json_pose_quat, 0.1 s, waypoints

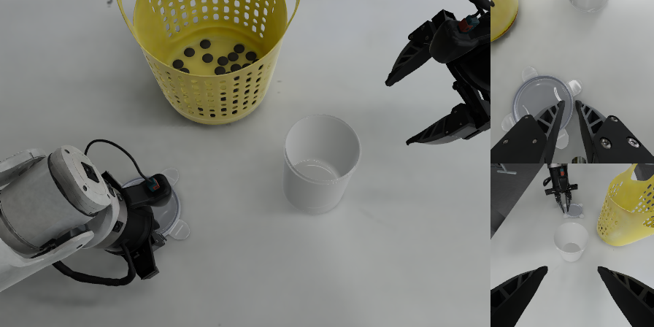R 455 -194 186, -10 57 -82, 98 18 0, 82. L 364 131 18, 16 -30 -94, -89 -45 0, 18. Camera 98 11 809, 42 -1 -91, -2 -100 0
{"right": {"position": [0.455, -0.194, 0.186], "rotation": [0.233, -0.611, -0.731, -0.195], "gripper": 0.082}, "left": {"position": [0.364, 0.131, 0.018], "rotation": [0.090, 0.839, -0.515, 0.148], "gripper": 0.018}}

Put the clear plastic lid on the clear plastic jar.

{"right": {"rotation": [0.233, -0.612, -0.730, -0.195]}, "left": {"position": [0.365, 0.130, 0.017], "rotation": [0.091, 0.840, -0.515, 0.147]}}
